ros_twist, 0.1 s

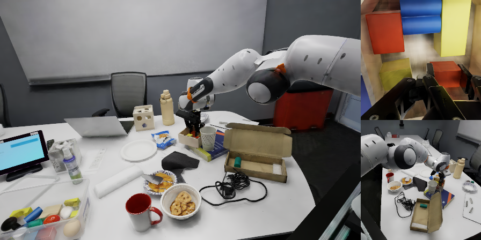R 802 3 67, 12 0 -99, 96 27 12, 36. Camera 12 591 615, 77 -49 -42, -56 -82 -8

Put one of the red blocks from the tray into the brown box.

twist: {linear: {x: -0.051, y: -0.016, z: 0.076}, angular: {x: 0.00, y: 0.00, z: 0.00}}
gripper: {position: 0.000}
